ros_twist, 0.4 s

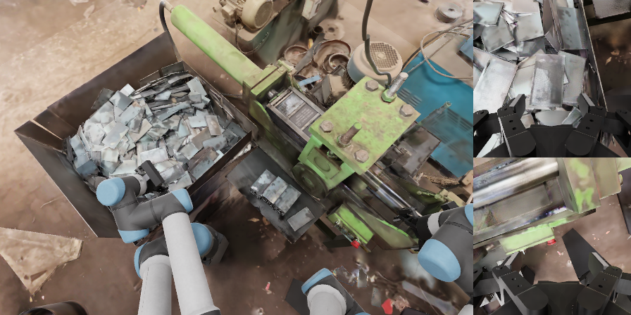R 328 -303 304, -3 0 -100, -65 -76 2, 85. L 133 542 193, 43 0 -90, -41 -89 -20, 68. Camera 22 142 1153, 32 17 -93, 46 -89 -1

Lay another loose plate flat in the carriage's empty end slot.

right_twist: {linear: {x: 0.000, y: 0.000, z: 0.000}, angular: {x: 0.00, y: 0.00, z: 0.00}}
right_gripper: {position: 0.085}
left_twist: {linear: {x: 0.048, y: 0.021, z: -0.084}, angular: {x: -0.12, y: 0.05, z: -0.14}}
left_gripper: {position: 0.068}
